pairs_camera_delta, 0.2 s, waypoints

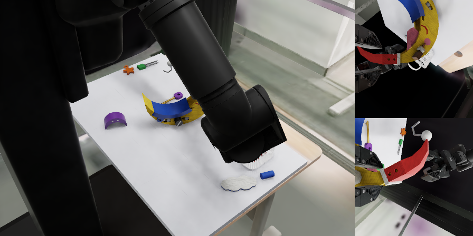R 95 -129 1192, -17 -55 82, 90 -42 -9, 34. L 19 -224 1203, 55 77 -33, 67 -64 -37, 43. Camera 898, 0 -73 -68

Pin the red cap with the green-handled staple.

R: position x=+0 y=+0 z=+0 rotation rx=+0.0 ry=+0.0 rz=+0.1 grip=-34 | L: position x=-1 y=-4 z=+2 rotation rx=+0.0 ry=-0.1 rz=-0.2 grip=+1
